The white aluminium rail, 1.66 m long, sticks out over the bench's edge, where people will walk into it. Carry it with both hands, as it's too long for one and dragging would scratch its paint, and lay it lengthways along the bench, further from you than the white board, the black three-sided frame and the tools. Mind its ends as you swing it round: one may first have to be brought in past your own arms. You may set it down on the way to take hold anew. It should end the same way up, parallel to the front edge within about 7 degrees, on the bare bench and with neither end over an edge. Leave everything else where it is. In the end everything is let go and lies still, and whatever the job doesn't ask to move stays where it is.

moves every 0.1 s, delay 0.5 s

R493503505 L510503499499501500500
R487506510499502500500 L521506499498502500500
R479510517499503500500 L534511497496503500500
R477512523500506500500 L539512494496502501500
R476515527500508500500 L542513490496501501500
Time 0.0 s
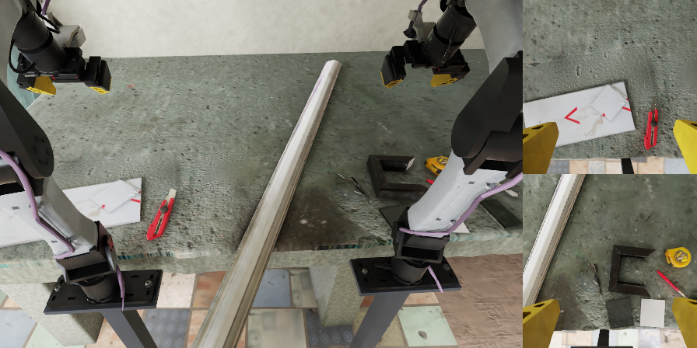C541 R579576410497589546600500507094 L402574398496587550600501507095

R475515530501510500500 L543515488496499501500
R472517533501511500500 L545518485495499501500
R471520534502512500500 L546520484494498502500
R470522535502513500500 L547523480494498502500
R470523535502513500500 L546526477494498502500
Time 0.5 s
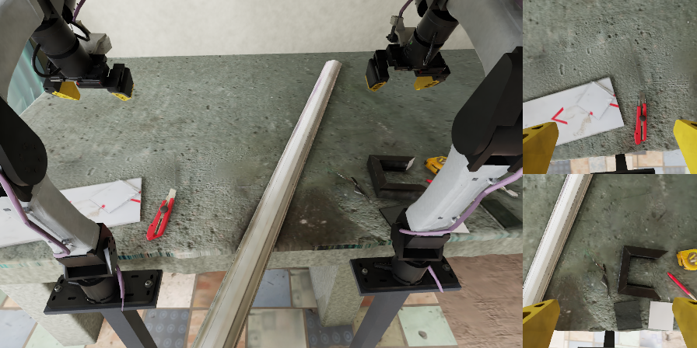C541 R570580414496591542600501508094 L417578397501589545600501497095

R469525536502513500500 L545531473493498502500
R469526537502513500500 L544532470493498502500
R469526537503513501500 L544533467493498502500
R470524537505513501500 L543536464493498503500
R471524536505513501500 L540538460493498503500
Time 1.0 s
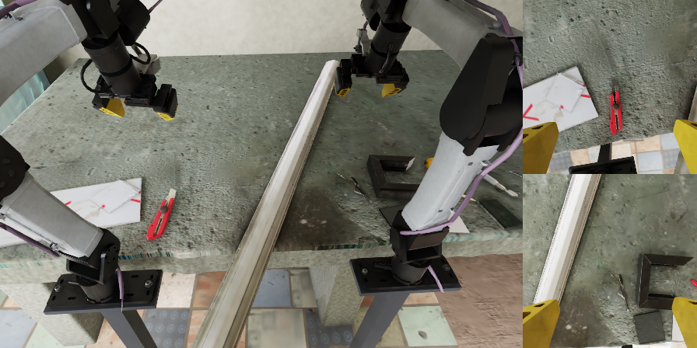C541 R556590424499592538600500501094 L440587390503593537599502487095

R471524535505512501500 L537539458493498503500
R473526533505512501500 L533539455493498502500
R475528531505511501500 L532540453493498502500
R478529528504511501500 L529540450493499501500
R479528528504511501500 L527540447492499501500
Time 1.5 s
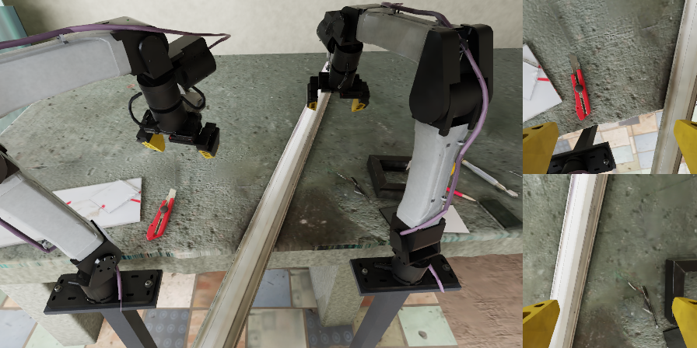C541 R543606434504594533600499490094 L461601375503597526598502478095

R480527527504510501500 L523538447492499501500
R482527524504509501500 L521537448492499501500
R484524521504508500500 L517535451493498501500
R486523519504508500500 L514533453493498501500
R488519518504507500500 L511528459494498501500
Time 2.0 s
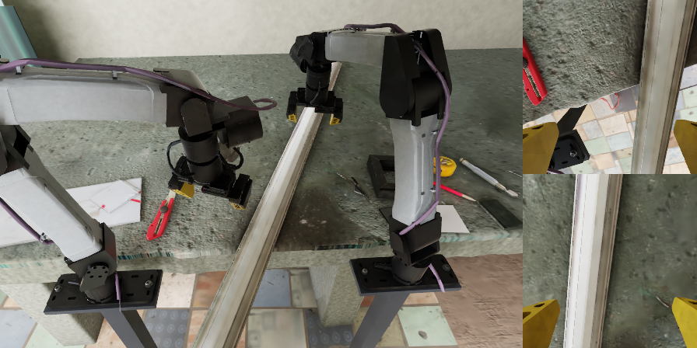C541 R533621442508595530598498480094 L475618354502598518596503471094

R491517517504506500500 L508525463495498501500
R494508514504505500500 L503516477496498502500
R497501512505504500500 L498510488497497502500
R498496510505503499500 L495504497499497503500
R498495509504502499500 L492503499499498504500
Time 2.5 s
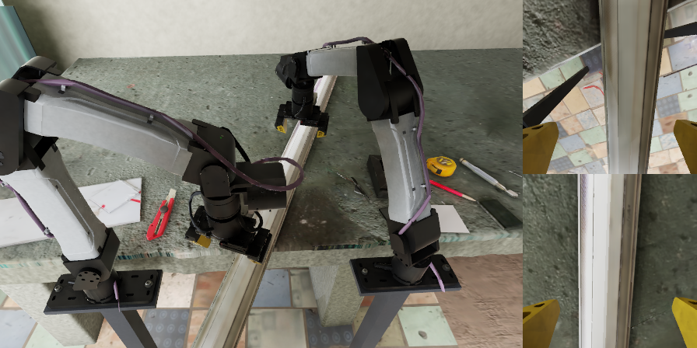C541 R527634447509596528596498473094 L484631335503599510594501467095

R499495508504502499500 L491503499500499505500
R499495507503501499500 L490503500500499505500
R499497506502501499500 L491503500500499505500
R500500503 L491502500500499504500
R500502501 L492502500500500504500
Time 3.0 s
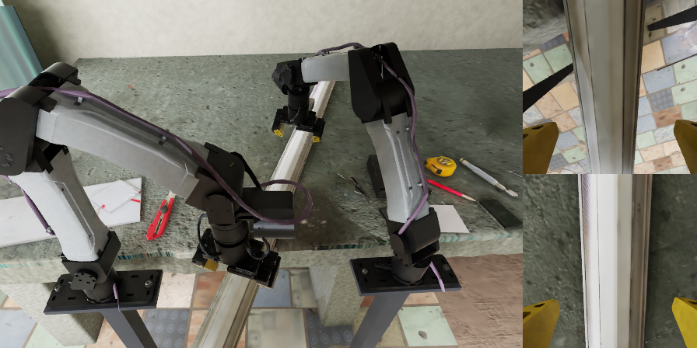C541 R526637449510595528595499470094 L487634329505600507595497467095

R501503499 L495501500
R501502499 L497500500
hold
hold
hold
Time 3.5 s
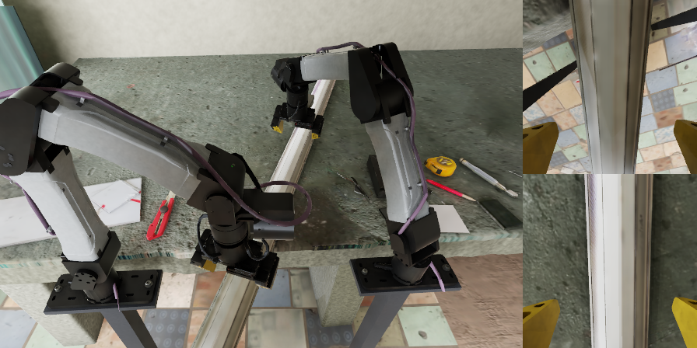C541 R525636451510594531595500468094 L485635329502600507595500469095

hold
hold
hold
hold
hold
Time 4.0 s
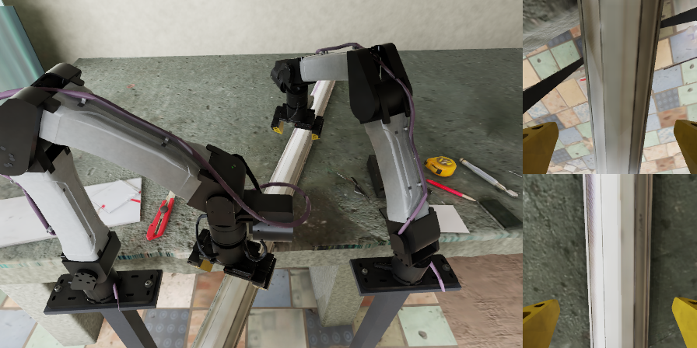C541 R525636451511595530595499468094 L484635329500600507595502469094

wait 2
R501509500 L505510499
R503518501 L509521498
R503526500 L509529498
R502530499 L507531499
R501526499 L506523499500501497500
R501523501 L507518499500501496500
R501520501 L506515499500501496500
R501516500 L505513499
R501516499 L503512499
R502516499 L503511499
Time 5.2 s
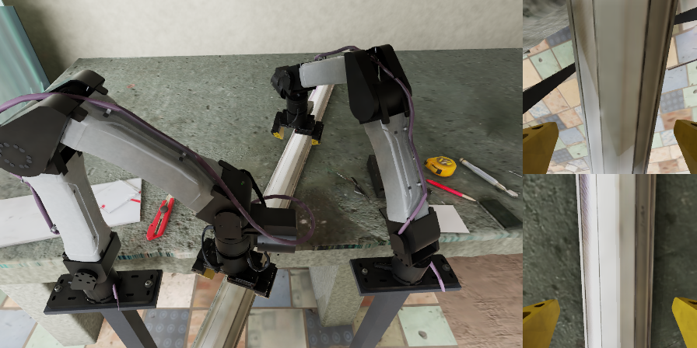C541 R526642450511595530595499468094 L485644329498600507595504469095

R502517499 L502511499
R502518498 L501512499
R502518497 L501512499
R503516497 L501511499
R502513497 L502508499
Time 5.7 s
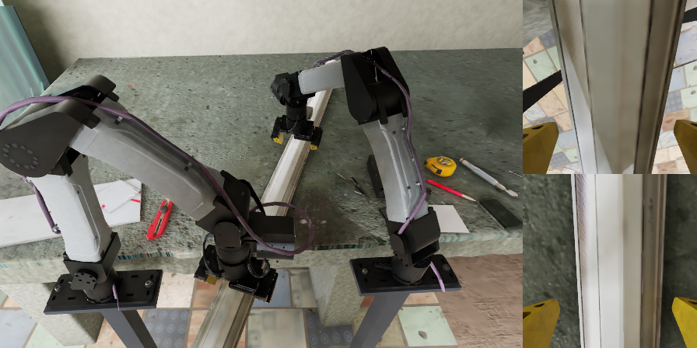C541 R525646451511594531595500468094 L485648329500600507595502469094

R502510498 L502506499
R502509498 L501504499
R502509497 L500504499
R503509497 L500504499
R502508497 L500504499
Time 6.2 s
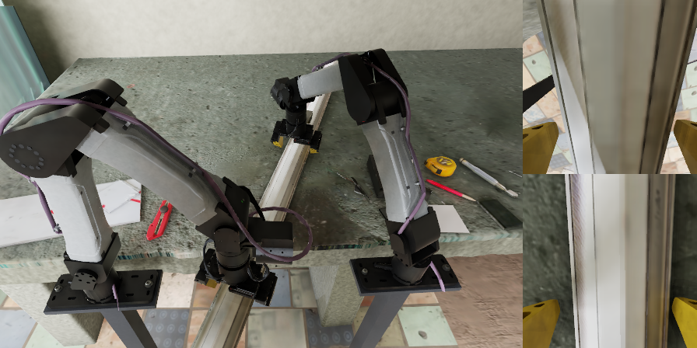C541 R525649450511594531595500468094 L485651329500600507595502469094

R501504499 L500503499
R501503500 L500502499
R502502499
R502502498
R502502498
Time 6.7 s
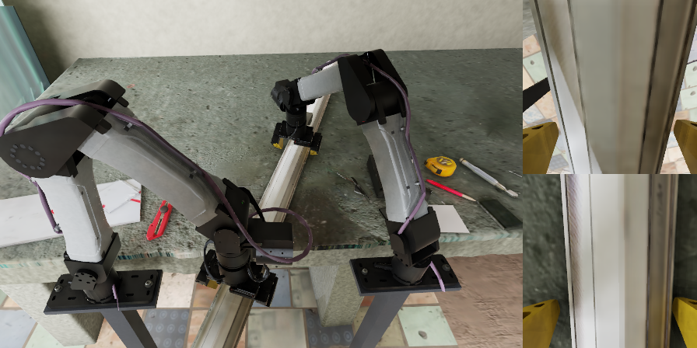C541 R526651450511595531595500468094 L486651328501600507595501469094

R502502498
R502502498
R502502498499501499460 L499500501500500500460
R502502498499501499460 L499500501500500500460
R501502498499500500460 L501500500500500500460
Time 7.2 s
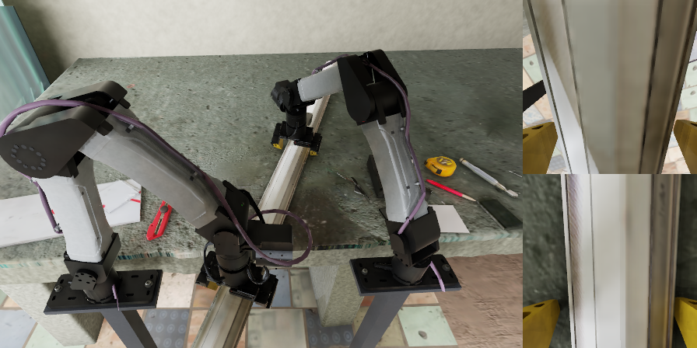C541 R525651450510594532595500469094 L486652328502600507595501468094

R500502498499500500460 L501499500500500500460
R500503498499500500460 L501499500499500500460
R500497498 L501495500
R500492498 L502489500
R500482498 L501481500
R500473498 L501472500
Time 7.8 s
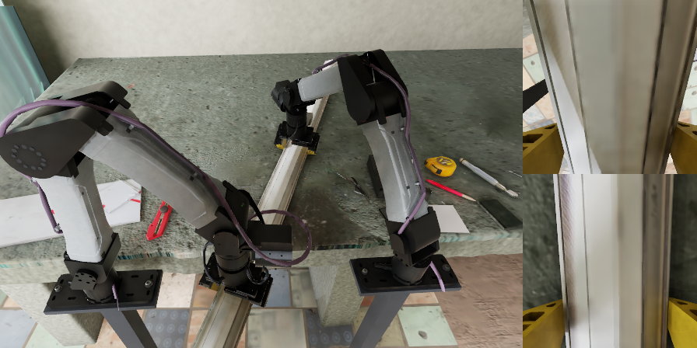C541 R526651450511594532595500469077 L485652328501600507595501468077

R500463498 L501463500
R499454499 L500457500
R498455498 L499460501
R498456499 L497465502
R498462500503501501490 L496475503
R498466501504501501490 L496481504503501501490
R498468501505501501490 L496485505504501501490
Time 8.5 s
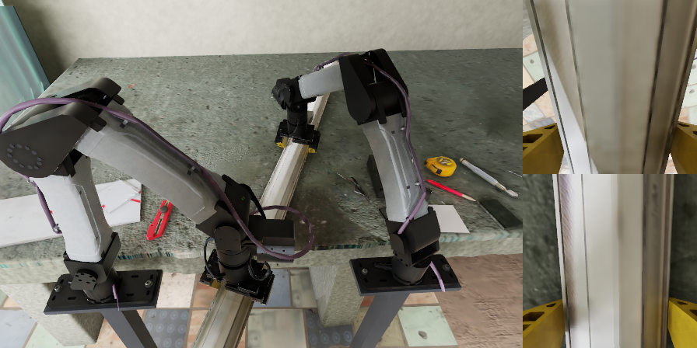C541 R527648450511595529595498469077 L486647328501600505595500469077

R497468502505501501490 L496486505504501500490
R498468502505501501490 L496486505504501500490
R498468502505501501490 L496486505504501500490
R499469503505501501490 L497487505504501500490
R500473504506501500490 L499492505504500500490
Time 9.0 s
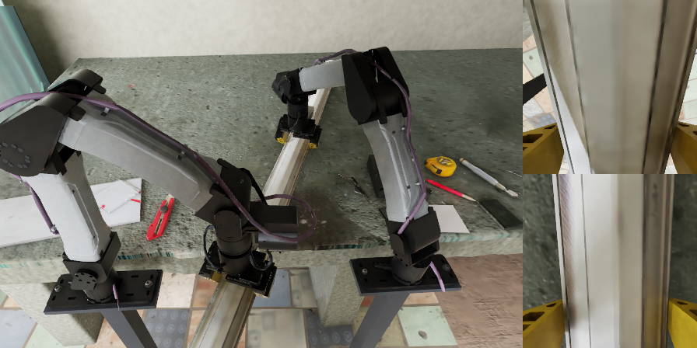C541 R527645450511596527595498469077 L487642327502600503595500469077

R499477506506501500490 L500498507504500500490
R499483506505500500490 L501502507504499500490
R498489505504500500490 L501503506
R499495503 L502503503
R499500502 L502503501
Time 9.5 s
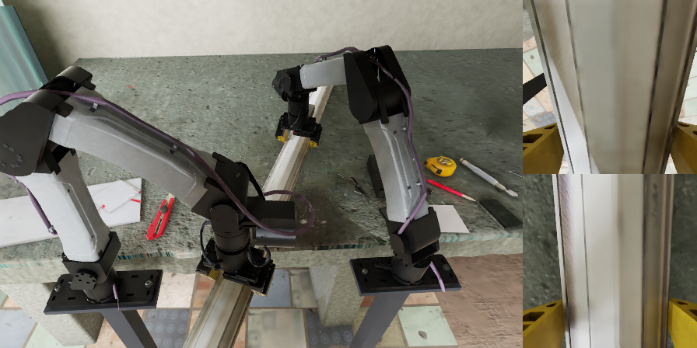C541 R527641448511596526595498468077 L486638326502600503595500468077

R499502501 L502503500
R499502501 L502503500
R499502501 L502503500
R499502501 L502503500
R499502501 L501503500
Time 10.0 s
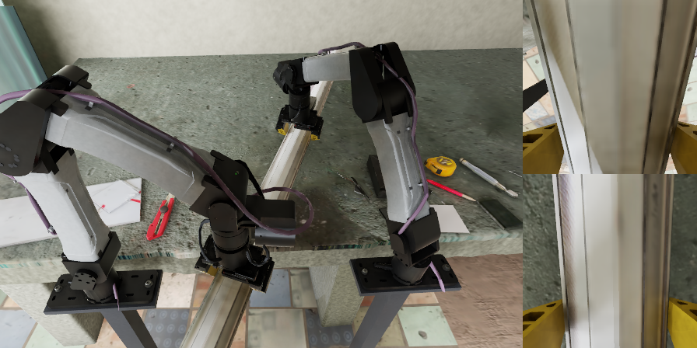C541 R527637450511595530595499468077 L485637328501600507595501468077

R498502501 L501503500
R498502501 L500502500
R498502501
R498502500
R498502500
R499502500
R499502500
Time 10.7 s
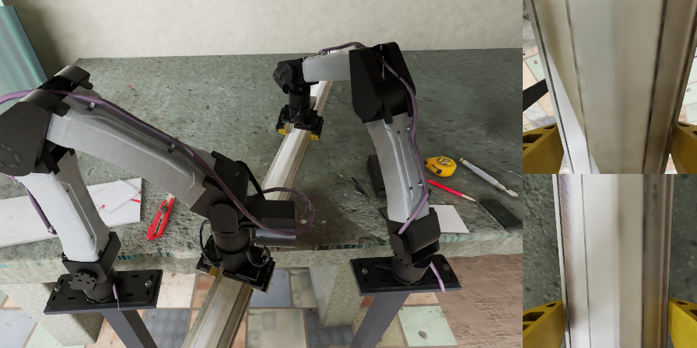C541 R527637450511595530595499468077 L486638328502600507595501468077

R499502500
R506502500 L503500501499501500490
R513502501499502500490 L507500502499502500490
R525502502499503500490 L514499505499503500490
R537499502499505500490 L520497508499505500490
R547498500499505500490 L526495509499506500490
R553496500498506500490 L528494510499507499490
R542495499499505500490 L522494508499506500490
R539495499499505501490 L521494508499506500490
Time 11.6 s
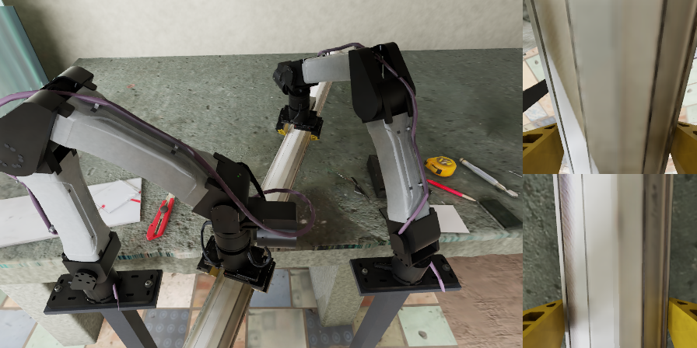C541 R528638451511594532595500468077 L487639329501600507595501468077

R541497499499505501490 L522495507499506501490
R542498499499505501490 L523495507499505501490
R545497499499505501490 L525495509499506500490
R547497498499506501490 L525494509499507500490
R545497498499506501490 L523494509499507501490
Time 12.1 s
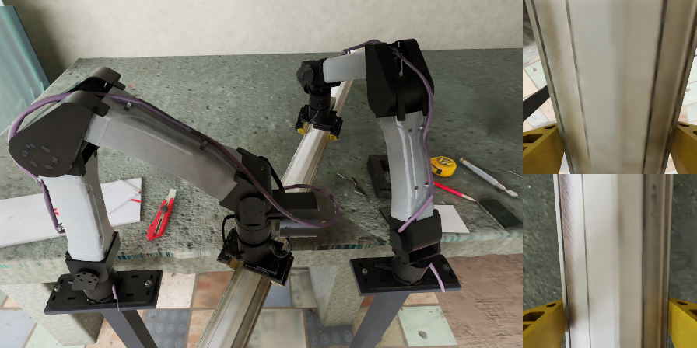C541 R544638452514594531593499463077 L496639333502600507593501462077

R545497498499506501490 L524494509499507501490
R546497498499506502490 L524494510499507501490
R544498498499506502490 L522495509499507501490
R544498498499506502490 L523495510499507501490
R546498497499507501490 L523495511499508500490
